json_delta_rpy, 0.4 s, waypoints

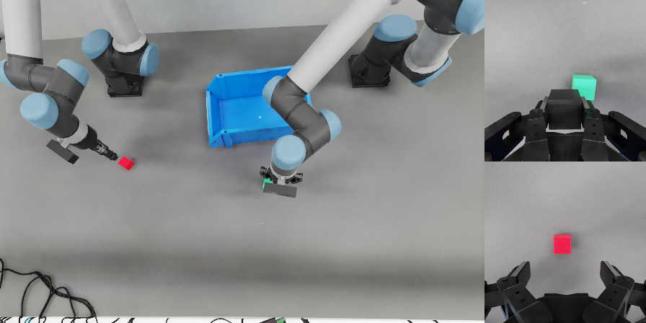R 384 -478 153, 1 0 -100, -55 -84 -1, 85. L 484 118 101, -1 0 -100, -20 -98 0, 34. Camera 698 39 961, -31 -5 -95, 1 100 -6

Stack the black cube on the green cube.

{"right": {"position": {"x": 7.0, "y": 6.5, "z": -27.2}, "rotation": {"roll": 0.0, "pitch": 0.2, "yaw": 0.4}}, "left": {"position": {"x": -15.8, "y": -29.0, "z": 7.7}, "rotation": {"roll": 0.0, "pitch": -0.5, "yaw": -4.0}, "grip": 0.00}}
